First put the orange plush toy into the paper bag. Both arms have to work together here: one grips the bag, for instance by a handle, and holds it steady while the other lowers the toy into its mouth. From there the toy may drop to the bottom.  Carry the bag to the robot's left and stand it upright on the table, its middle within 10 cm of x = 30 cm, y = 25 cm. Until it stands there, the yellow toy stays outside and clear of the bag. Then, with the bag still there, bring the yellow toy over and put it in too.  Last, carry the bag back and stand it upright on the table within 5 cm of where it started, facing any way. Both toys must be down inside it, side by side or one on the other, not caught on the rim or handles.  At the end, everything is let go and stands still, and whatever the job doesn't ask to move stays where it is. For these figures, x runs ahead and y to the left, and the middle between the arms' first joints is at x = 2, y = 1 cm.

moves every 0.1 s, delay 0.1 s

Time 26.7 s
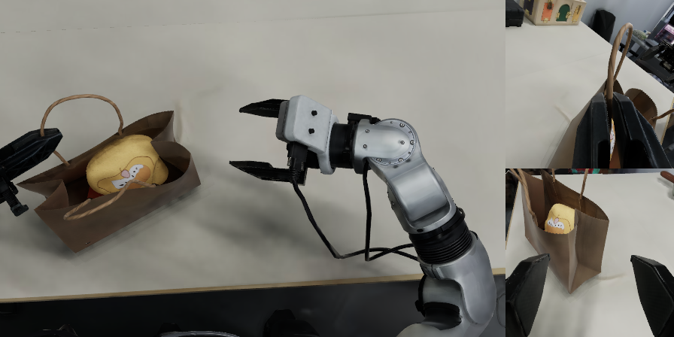C576 R502685306407530520521501598061e562685259 L451678307580516558558455432003e417685241

R573496483498521493507e528489448 L561495496502503499498
R564495483499519495510e518492453 L553502497502503500498
R557494485500517495507 L546506497
R546494489501514494510 L530508497
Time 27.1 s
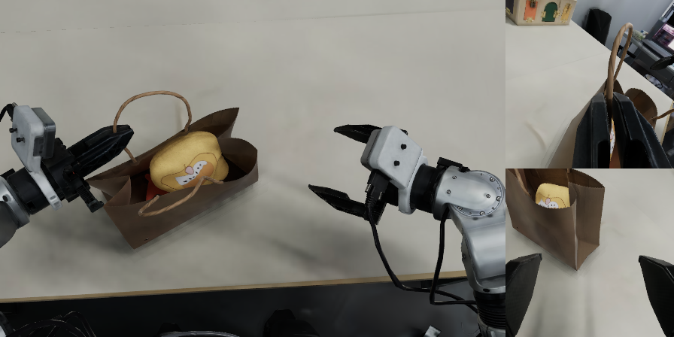C576 R526688301417540539544505590073e573682242 L470680307580516557558456431003e424693248

R537494492501511495507 L521507497502502498498
R522494497502507496500 L510507499
R512496500501504498500 L506506499
R506498501 L503503498
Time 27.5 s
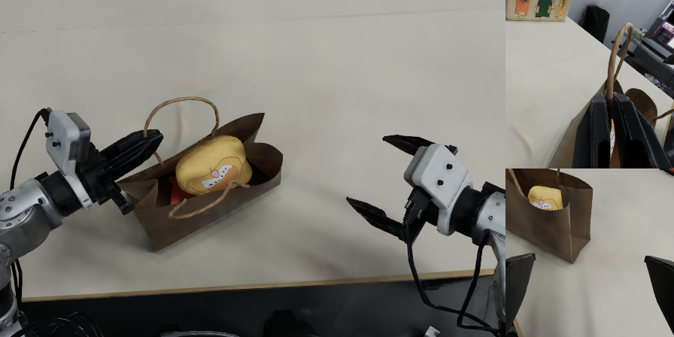C576 R536687298423542548554502584081e575681234 L477683307581515557557456431003e428697248

R505500501 L503502498
R505500501 L503501498
R505500501 L502501498
R504500500 L502501498
